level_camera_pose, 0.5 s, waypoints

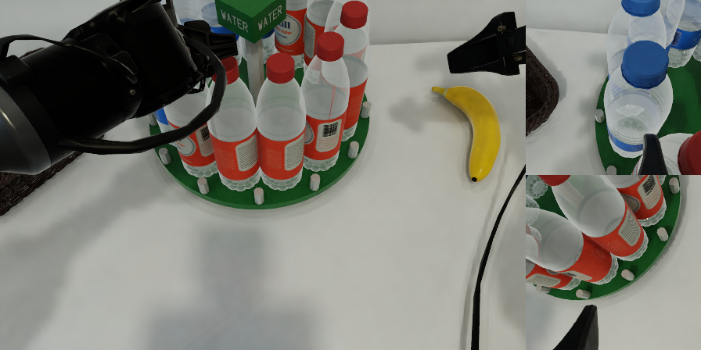R 231 336 359, -53 73 43, 83 34 44, 100. L -117 333 375, -12 67 74, 99 0 16, 47. Camera 587, -3 84 54, 100 4 0
R558584340447573543583534544100 L471583344488567574599500516047

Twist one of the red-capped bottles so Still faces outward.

L473583343491566575599501511020
